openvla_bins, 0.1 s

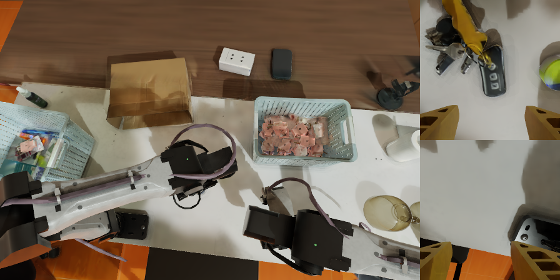R 171 229 571, 5 32 95, 98 -19 1, 49. L -43 120 632, -1 26 97, 90 -42 12, 53. Camera 719, -4 -32 -95

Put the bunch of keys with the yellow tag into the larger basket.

128 128 128 128 128 128 135 128 129 130 127 127 128 148
